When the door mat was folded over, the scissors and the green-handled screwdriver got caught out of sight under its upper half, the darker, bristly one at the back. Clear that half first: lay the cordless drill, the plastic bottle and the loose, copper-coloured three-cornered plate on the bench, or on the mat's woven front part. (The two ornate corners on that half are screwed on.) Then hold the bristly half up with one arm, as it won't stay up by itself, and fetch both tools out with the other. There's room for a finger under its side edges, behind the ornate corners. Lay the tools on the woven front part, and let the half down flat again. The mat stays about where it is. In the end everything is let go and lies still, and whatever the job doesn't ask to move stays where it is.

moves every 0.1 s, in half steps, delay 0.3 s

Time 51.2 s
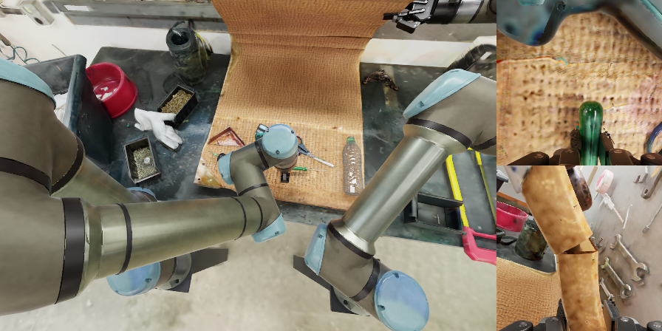C567 R610610436411521541530458586031 L525671320519596519509479597018

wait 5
R496506493507500496490 L500506500
R494512484515498492490 L500512500
R493518477520498490490 L499518499499500499490
R494510481519498491490 L499516499
R494510478517498493490 L499512499
R494508478517496493490 L500508500
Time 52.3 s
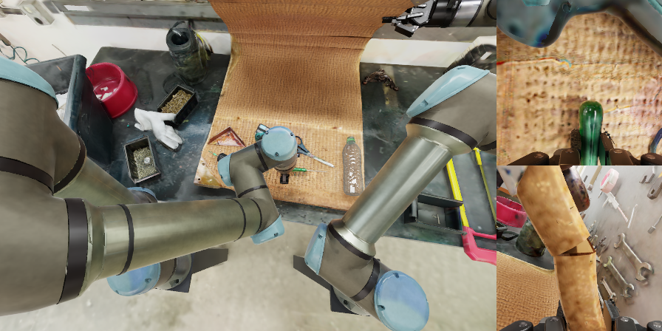C567 R610613433412521542527451583031 L524673320519596519509479597018

R494512476519496491490 L500506500
R494512478519496491490 L500506500
R494514478519496491490 L500504500
R494516478519496491490 L500504500
R496518477519496491490
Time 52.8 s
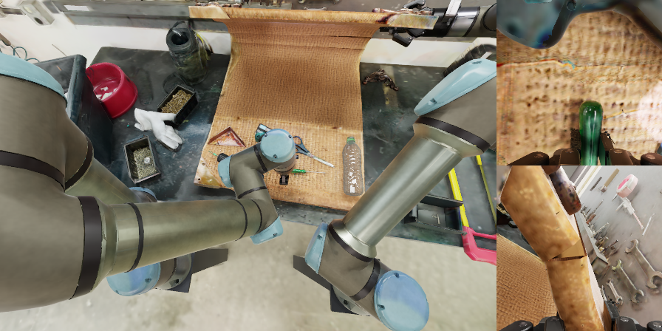C567 R609616429412521542522440577031 L524675319519596519509479597018

R494518478517496493490 L500502500
R496518480519494491490 L500502500500500500527
R496518480520494490490 L500502500500500500527
R496520480520494490490 L500500500500500500527
R496518480519496491490 L500500500500500500517
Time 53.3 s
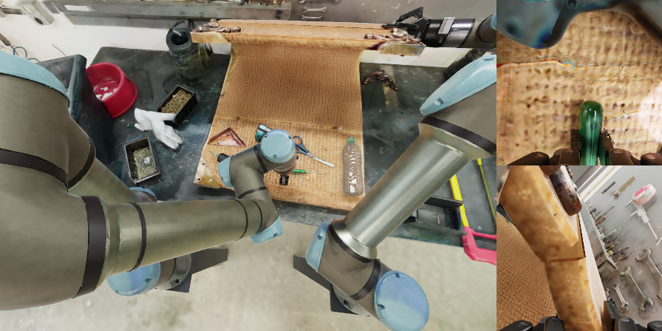C567 R608621424412520543516428568032 L524675319519596519509479597018

R497520481519496491490
R497522481519496491490
R497524481520496490490
R497522484518496490490
R497522484518496490490 L500492500
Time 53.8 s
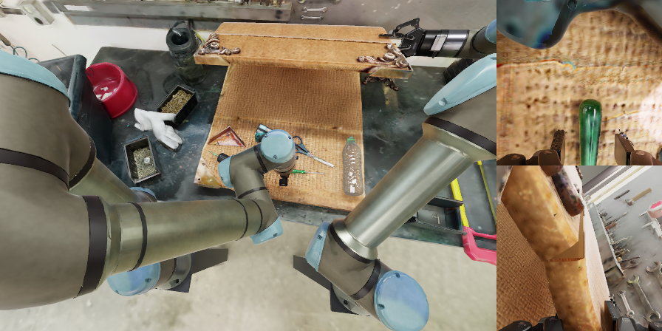C567 R607626420412520542508417556033 L524676319519596519509479597044

R497524487519496491490 L500486500
R498526486520494490490 L500480500
R498524489519496491490 L501482501
R499526490519496491490 L501476499
R499530490519496491490 L501470499
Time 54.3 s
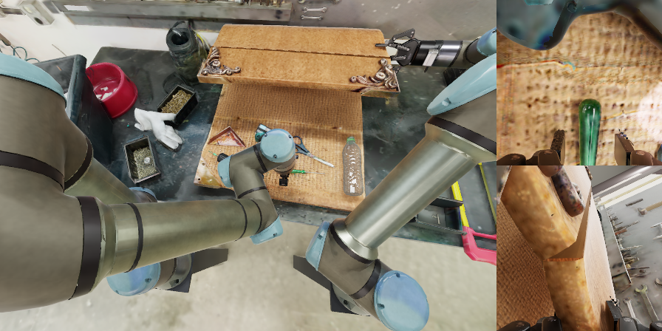C567 R606633416412520543499409541035 L524674319519596519509479597044

R499528490520494490490 L501464499
R499530490519496491490 L501468499
R501532492519496491490 L502468496
R500532494519496491490 L500468494
R502532493520494490490 L500464494
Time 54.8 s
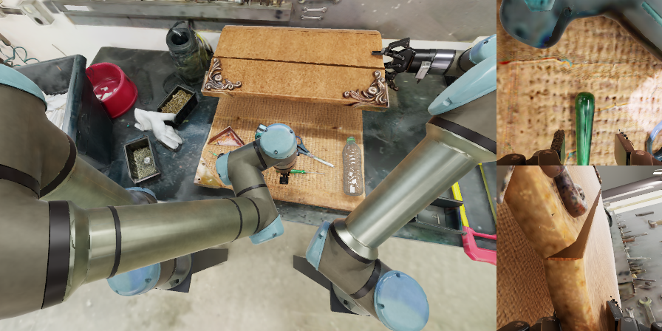C567 R606639414412521542491404527036 L524668319519596518509479597044

R501532492519496491490 L502468496
R502530493519496491490 L502466496
R500532494519496491490 L502468496
R502532496520496490490 L500464494
R502532496519496491490 L502468496
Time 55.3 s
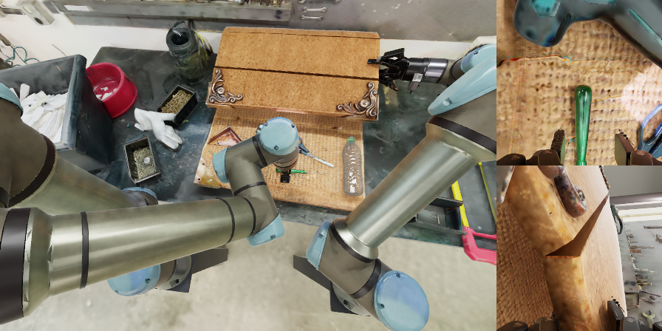C567 R605646412412520542483402512038 L524661318519596518509480597044

R503530497519496491490 L500480497
R501532499519494491490 L500492500
R503532500520494490490
R501532499519496491490
R503532500519496491490
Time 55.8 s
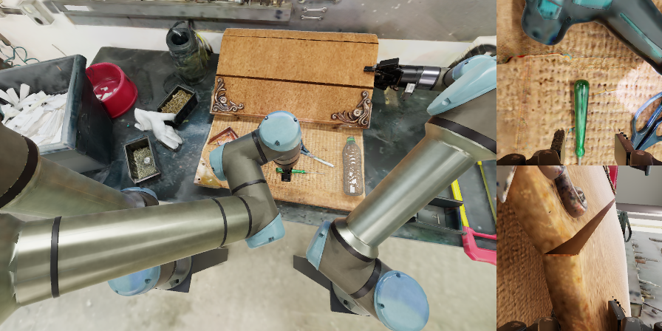C567 R605652412412520542477403497039 L524656317519596518509480597044

R501536501519496491463
R503538503519496491463
R501534501519496491464
R500534503519496491490
R501534504520494490490
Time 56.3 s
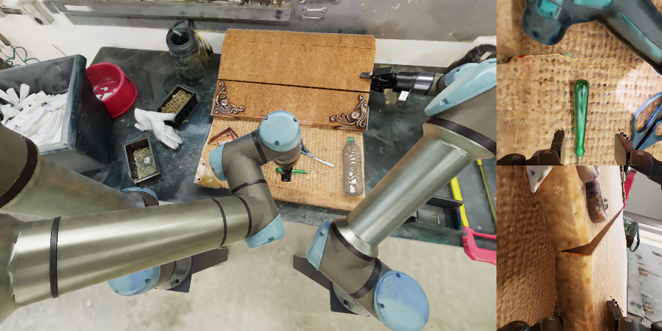C567 R606660412412520542469407480035 L524656317519596519509479597044

R502536506522494489490
R501528504515496492490
R501520501506498498490
R500512500500500500520
R500508500500500500520
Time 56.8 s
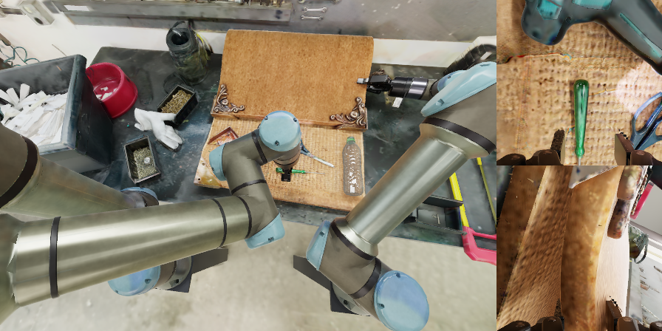C567 R606666413411520542464413466035 L524656317519596519509479597044

R500506500500500500521
R500502500500500500514
R510498494
R520496490
R529490485
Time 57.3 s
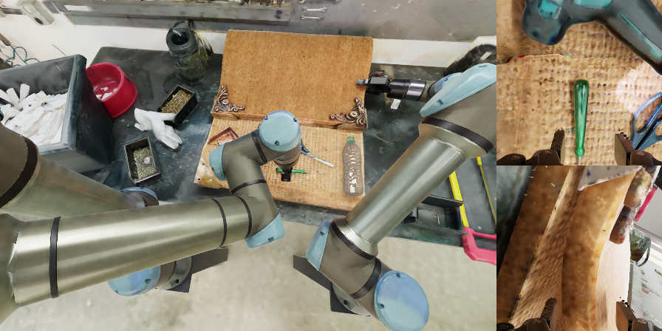C567 R606668413411520542464414464054 L524656317519596519509479597044

R532488488
R519492491
R520492493
R522492491
R531488486
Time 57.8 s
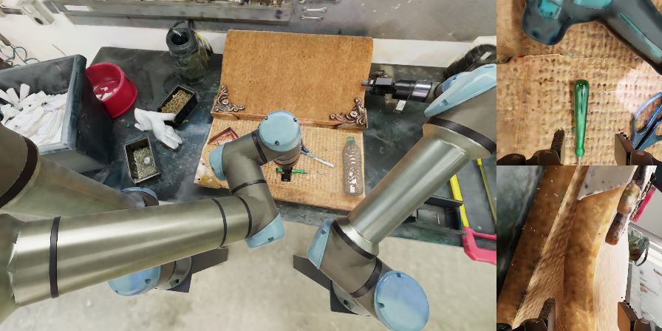C567 R611667411411520542464414464055 L524656317519596519509479597044

R531490486
R520494490
R538470485500500500532 L501472492500500500540
R555446475500500500532 L498446483500500500540
R570408470500500500531 L499418477500500500540
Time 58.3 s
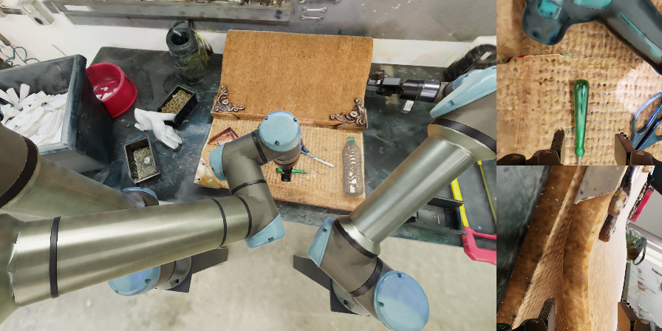C567 R615665408411520542464414464055 L524656317519596519509479597044

R558390472500500500519 L497412476500500500527
R542386481500500500507 L499410474500500500514
R532392485 L497414473
R517434493 L500448484
R510470496 L500476494
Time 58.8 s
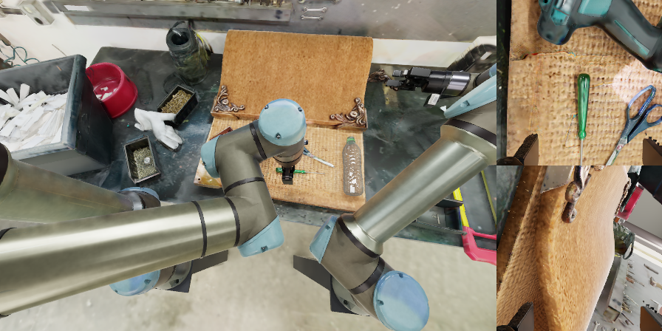C567 R628646403411520542464414465087 L523640312519596519509480597087

hold
hold
hold
hold
hold
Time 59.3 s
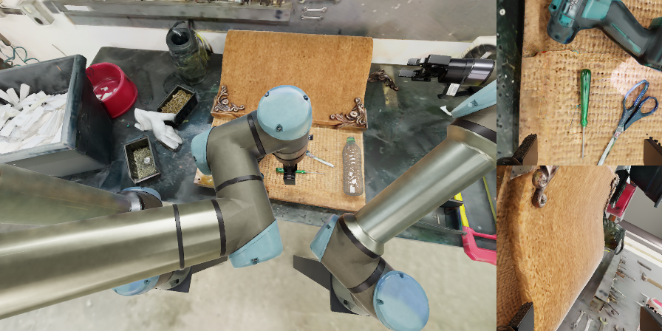C567 R630638402411520542464414465087 L523633310519596519509479597087

hold
hold
hold
hold
hold
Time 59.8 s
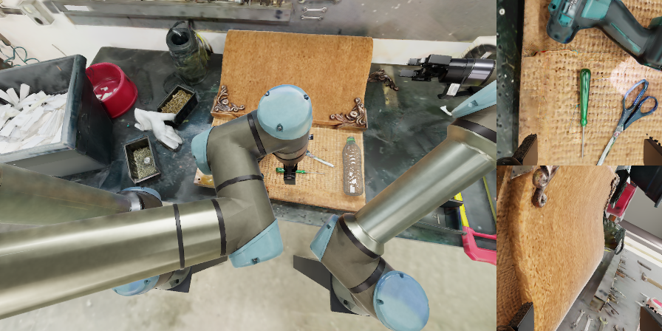C567 R630638402411520542464414465087 L523633310519596519509479597087

hold
hold
hold
hold
hold
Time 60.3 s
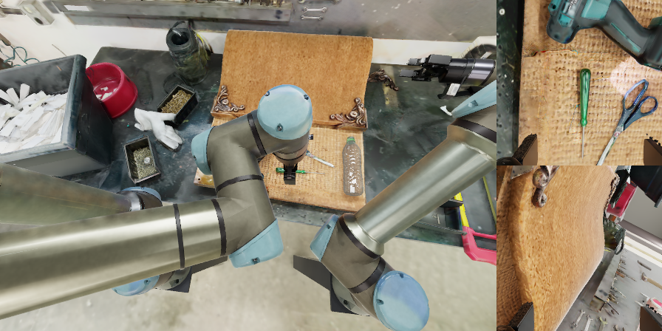C567 R630638402411520542464414465087 L523633310519596519509479597087

done
